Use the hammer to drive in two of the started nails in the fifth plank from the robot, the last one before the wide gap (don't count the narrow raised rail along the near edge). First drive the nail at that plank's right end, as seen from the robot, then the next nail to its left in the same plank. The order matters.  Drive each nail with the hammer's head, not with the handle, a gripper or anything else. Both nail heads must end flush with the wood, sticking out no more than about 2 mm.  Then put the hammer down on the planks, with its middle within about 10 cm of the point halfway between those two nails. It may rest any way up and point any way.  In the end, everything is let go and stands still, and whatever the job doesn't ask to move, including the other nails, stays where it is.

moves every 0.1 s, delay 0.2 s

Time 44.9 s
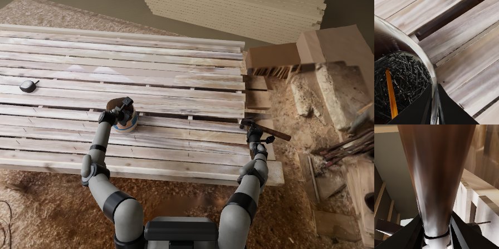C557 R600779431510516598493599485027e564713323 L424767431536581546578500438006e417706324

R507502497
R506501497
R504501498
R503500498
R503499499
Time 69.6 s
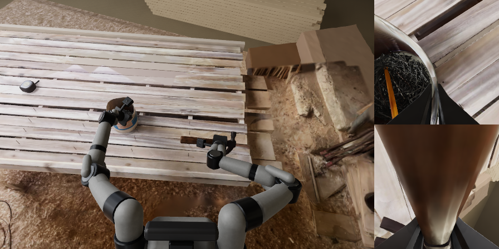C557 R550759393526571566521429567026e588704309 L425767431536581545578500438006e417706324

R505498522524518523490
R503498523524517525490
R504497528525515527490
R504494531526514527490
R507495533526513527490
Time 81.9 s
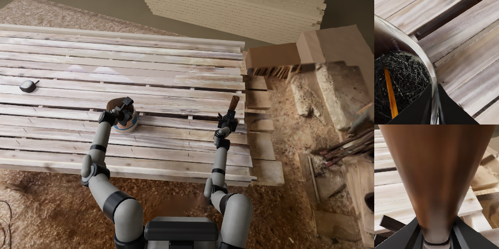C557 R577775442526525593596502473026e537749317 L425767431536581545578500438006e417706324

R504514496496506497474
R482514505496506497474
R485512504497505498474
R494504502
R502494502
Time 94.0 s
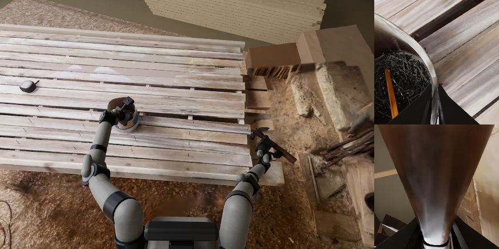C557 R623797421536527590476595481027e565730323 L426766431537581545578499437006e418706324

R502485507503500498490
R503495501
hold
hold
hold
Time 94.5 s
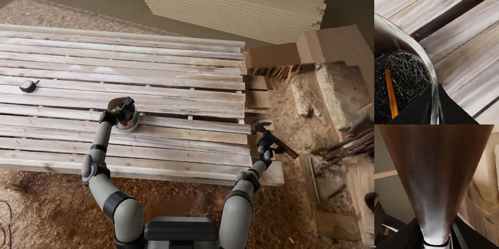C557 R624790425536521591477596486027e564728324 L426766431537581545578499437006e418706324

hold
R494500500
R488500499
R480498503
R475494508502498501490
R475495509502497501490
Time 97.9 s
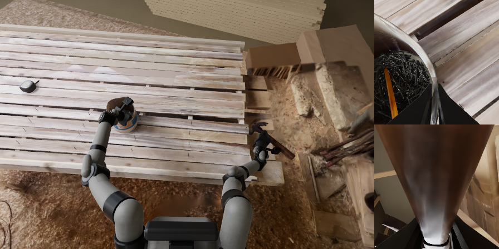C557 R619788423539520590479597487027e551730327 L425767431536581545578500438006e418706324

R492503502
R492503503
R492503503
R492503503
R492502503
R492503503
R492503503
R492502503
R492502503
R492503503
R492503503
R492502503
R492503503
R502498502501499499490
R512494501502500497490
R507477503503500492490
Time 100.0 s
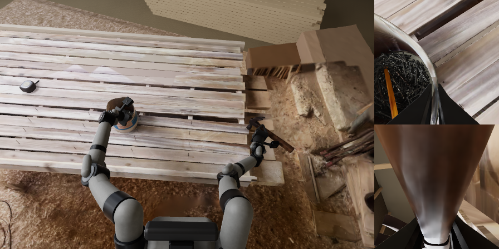C557 R610780432536515592487599489027e546728329 L425767431536581545578500438006e418706324

R518496493501507495490
R521495489501506496490
R523495486501505496490
R521497484501505497490
R520499484500505497490
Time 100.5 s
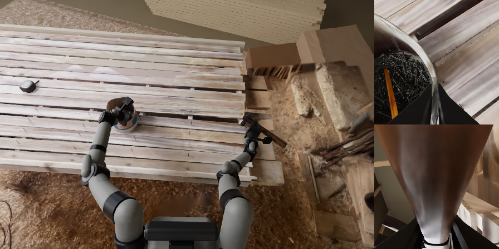C557 R606780435536514592488599489027e545727330 L425767431536581545578500438006e418706324

R519499486500504497490
R520498488500504497490
R522497489500505497490
R522497490500505497490
R522498490500505497490
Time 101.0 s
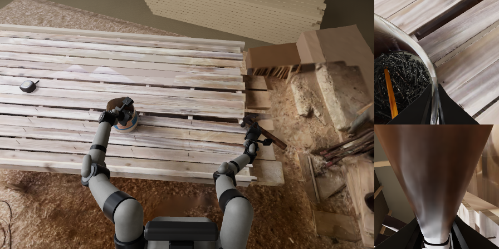C557 R605780433536514592487599490027e542728329 L425767431536581545578500438006e418706324

R522498490500505497490
R523498490500505497490
R517498493500503497490
R513498494500503498490
R509497497
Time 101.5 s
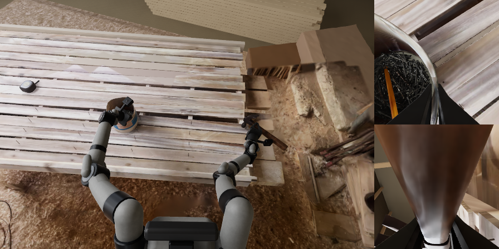C557 R607781431537514592488599490027e542728329 L425767431536581545578500438006e418706324

R505497499
R504498499
R504498499
R504498499
R503498499
R503498499
R503498500
R503499500
R502499499
hold
R494502502
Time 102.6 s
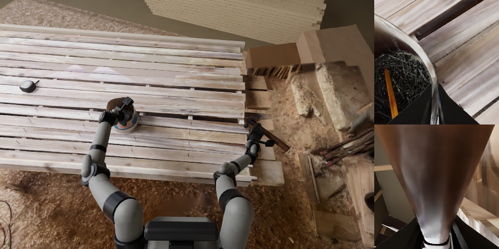C557 R611780430540513591490599490027e542728329 L425767431536581545578500438006e418706324

R491503504
R492503503
R495501502
R495501502
R495500503
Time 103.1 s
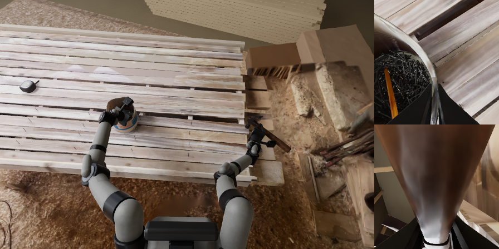C557 R611780430541513590489599490027e542728329 L425767431536581545578500438006e418706324

R495500504
R496501501
R497501498
R501500494
R501502493
R501504494
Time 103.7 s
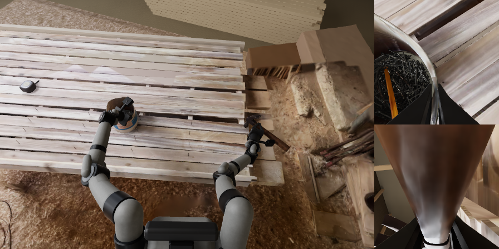C557 R609779431539513591490599491027e541728329 L425767431536581545578500438006e418706324

R501505496
R501505496
R502505496
R502505496
R501505497
R501504497
R501504497
R500504498
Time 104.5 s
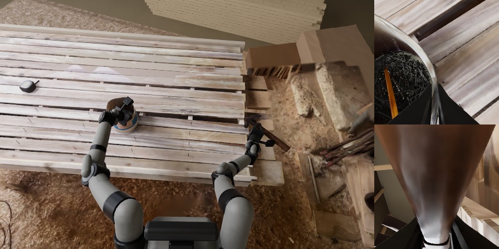C557 R609779430540512591489599491027e540728329 L425767431536581545578500438006e418706324

R500503499
R500503499
R500503499
hold
hold
hold
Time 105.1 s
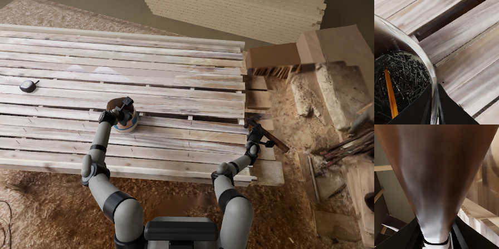C557 R609780429540513591489599491027e540729329 L425767431536581545578500438006e418706324

hold
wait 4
R505496505
R510494509
R526491502499500504490
R536487495498500508490
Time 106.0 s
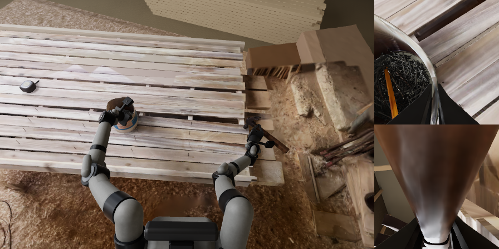C557 R609783430539516591487598488027e545728328 L425767431536581545578500438006e418706324

R540500486494499515490
R534515483492498522490
R519523486495498514490
R509526489
R503522495
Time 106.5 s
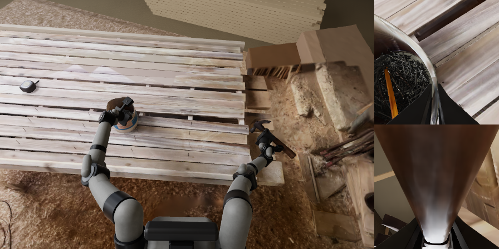C557 R622790424528535589462590476027e562725326 L425767431536581545578500438006e418706324

R497524496
R493514499
R496499501
R494488505503501499490
R482483514505499499490
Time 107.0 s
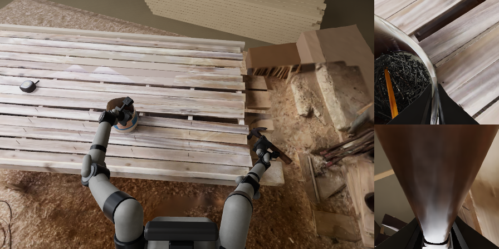C557 R621802419531539587462589474027e564731323 L425767431536581545578500438006e418706324

R480485516505498500490e488494507
R487490512504498501490e498493504
R498490508503499500490
R499490507
R499491506
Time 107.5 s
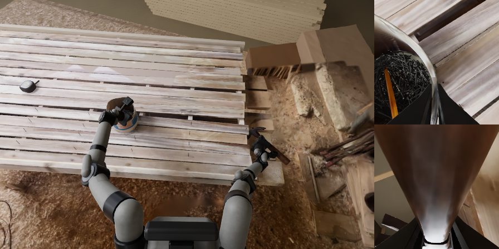C557 R617800422530536588462589476027e561730324 L425767431536581545578500438006e418706324

R499491506
R499491506
R499492505
R500493504
R500495503
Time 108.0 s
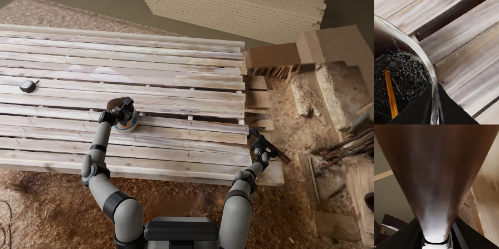C557 R617799422530536588463590476027e561730324 L425767431536581545578500438006e418706324

hold
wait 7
R496500500
R493499501
R490499502
R487499502
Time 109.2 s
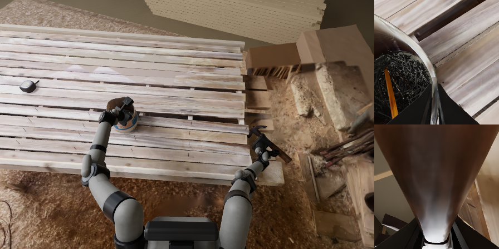C557 R618796422531534589464591478027e560730325 L425767431536581545578500438006e418706324

R487499502
R486500502
R487501503
R487502504
R487502504
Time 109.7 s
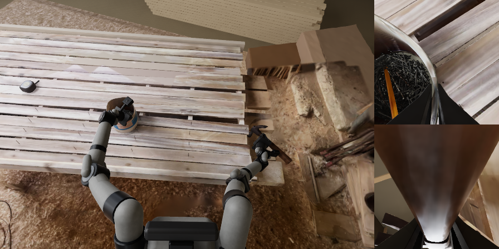C557 R618795422533534588464591479027e555731325 L425767431536581545578500438006e418706324

R487503504
R487503505
R487503505500498502490
R490501504
R490500504
R489502504
R488503504
R489502505
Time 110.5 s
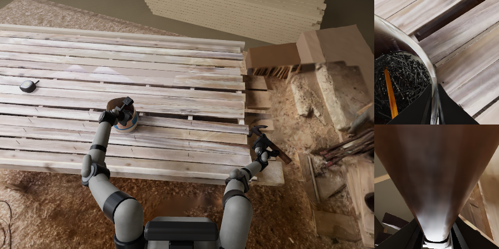C557 R618795422533534588464591479027e556731325 L425767431536581545578500438006e418706324

R490502504
R491500504
R491500504
R490501504
R489502505
R505499501
R523495498
R521480497
R519466493500501497490
R510453495498498489490
R502451496495494482490
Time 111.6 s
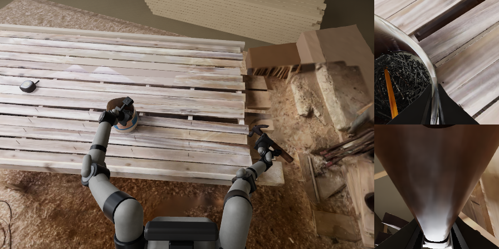C557 R621789422528533590463590478027e558728325 L425767431536581545578500438006e418706324

R500466494493490474490
R502479493492487467490
R504490492491486463490
R510495489491488462490
R511496491492487461490
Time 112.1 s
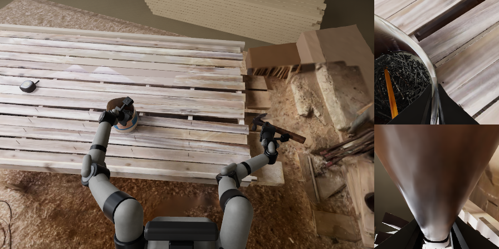C557 R615767425519529594517593468027e546733326 L425767431536581545578500438006e418706324

R511496492492486460490
R514498492492486459490
R517498492493486458490
R517498494494486457490
R517497496495486457490
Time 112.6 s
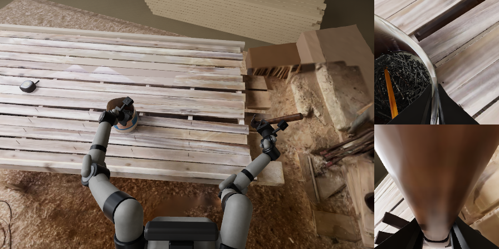C557 R610764426506533594579556475027e552746317 L425767431536581545578500438006e418706324

R515498498494486456490
R514499500494487456490
R513501502493493455490
R511503504493499454490
R510507505494501454490
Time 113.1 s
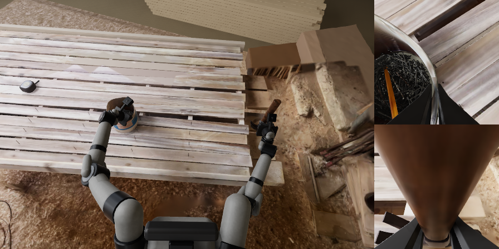C557 R609767428506543590599489498027e566749307 L425767431536581545578500438006e418706324

R510509505494500455490
R512513506494501456490
R512512508496500457490
R509515509499499471490
R506520509502499484490
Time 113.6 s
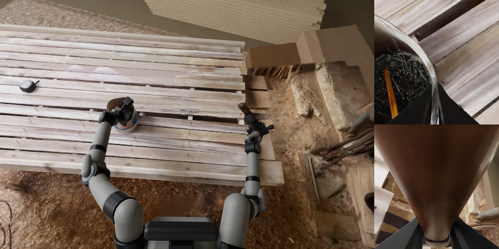C557 R608780432537543582566426509027e569745309 L425767431536581545578500438006e418706324

R505514507504500491490
R502508506504499495490
R502494506505499497490
R506486504505500496490
R510484502505500496490
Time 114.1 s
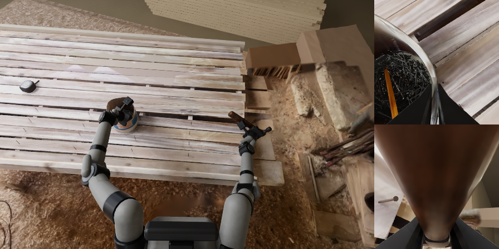C557 R607793434541542581558420512027e565739318 L425767431536581545578500438006e418706324

R510489500504500496490
R510492498504500496490
R510492498504500496490
R509495498503500498490
R506497498
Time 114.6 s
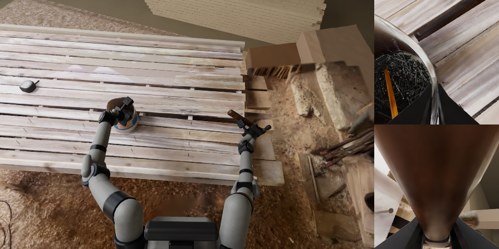C557 R608789435542538583556418510027e564738319 L425767431536581545578500438006e418706324

R502498500
hold
hold
R500498501
R499498501
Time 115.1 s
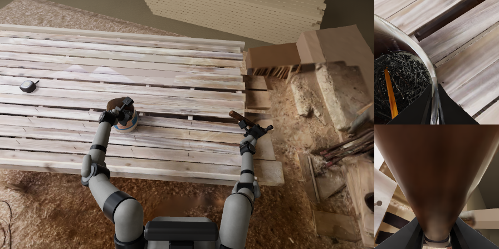C557 R610789434542537583555417509027e565739318 L425767431536581545578500438006e418706324

R499498501
hold
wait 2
R495500500
R490499501
R486500501
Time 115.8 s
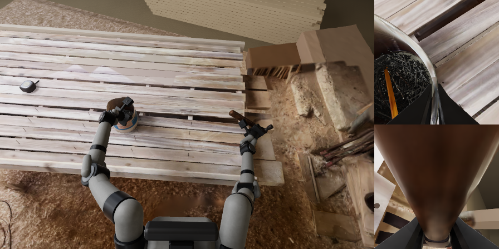C557 R609788434543536583556417507027e565739318 L425767431536581545578500438006e418706324

R485502500
R489504499
R489505500
R490503500
R492500500e496508495
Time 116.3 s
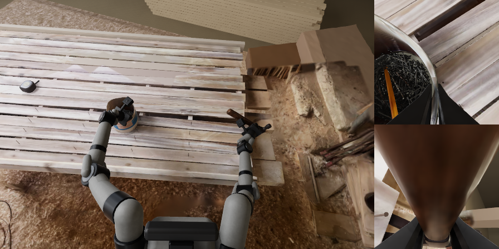C557 R606787435544535583555417507027e564741316 L425767431536581545578500438006e418706324

R492499501e496508495
R492499502
R491500502
R491501503
R492502503
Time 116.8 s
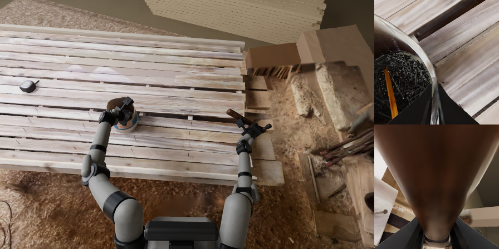C557 R606785434545535582554416507027e564743315 L425767431536581545578500438006e418706324

R492502503
R491502503
R491502503
R493501503
R493501503
R493501503
R493501503
R494501502
R494501502
R494501502
R494501502
R494501502
R494501502
R502502502
R511504501
R511509500
R510513498
R508508497
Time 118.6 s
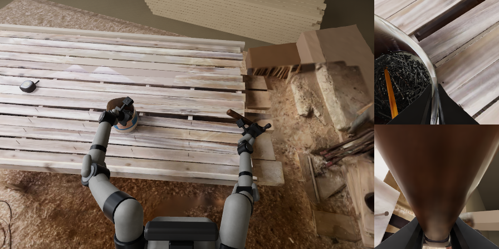C557 R606788435540537584556417509027e564742316 L425767431536581545578500438006e418706324

R507499497500502498490
R504493499501502497490
R500496498501502498490
R499503496499503498490
R500505494499503499490
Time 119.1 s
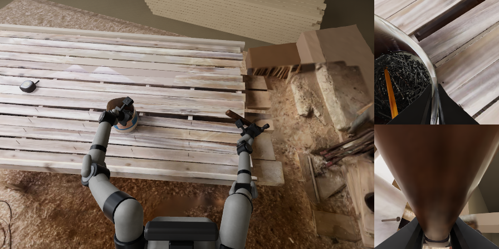C557 R603789436540536585556417509027e562741318 L425767431536581545578500438006e418706324

R504503495500503498490e496507496
R506502495e497505497
R508502496
R507502496
R507502496
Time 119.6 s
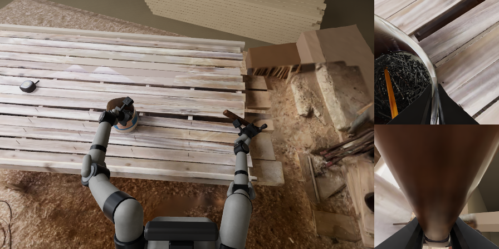C557 R601789436541536584555417508027e560742318 L425767431536581545578500438006e418706324

R508502496
R507501496
R507501496
R505500498
R502499499
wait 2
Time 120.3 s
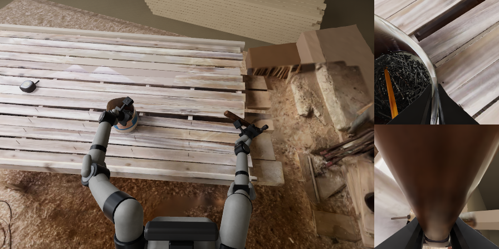C557 R603790435542536583555417508027e561743317 L425767431536581545578500438006e418706324

hold
hold
R501497500
R500493500
R500492500
R498495500
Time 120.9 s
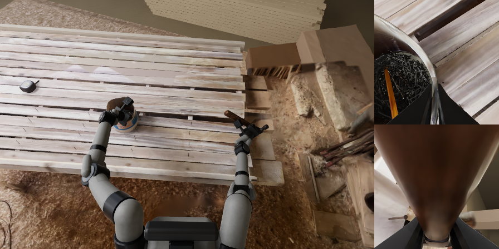C557 R604788435543535583555417507027e561743317 L425767431536581545578500438006e418706324

R498494502
R497493503
R497493504
R497493504
R497493504
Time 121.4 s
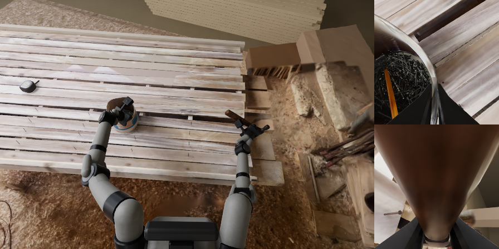C557 R604788434544537582555417508027e562745315 L425767431536581545578500438006e418706324

R497493505
R497493505
R497493505
R497493505
R497494504
R497494504
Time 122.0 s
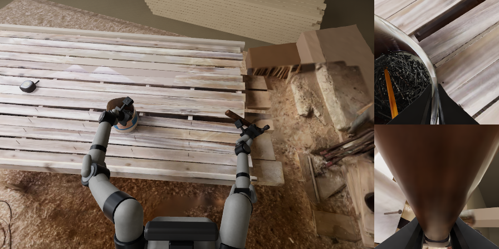C557 R604788434543537582555417508027e562745315 L425767431536581545578500438006e418706324

R497494504
R497494504
R498495503
R499495502
R499496502
R499497502
R499497501
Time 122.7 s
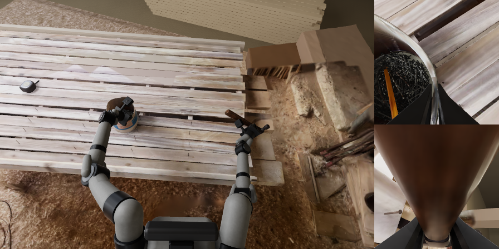C557 R604787434543537582555417509027e562745315 L425766431536581546578500438006e418706324

R500497501
R500498501
R499498501
R500498501
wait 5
R498499500
R497499500
R495499500
R494501499
R495503498
R496504498 L501502499
R497504499 L501502500
R497504499 L501502500
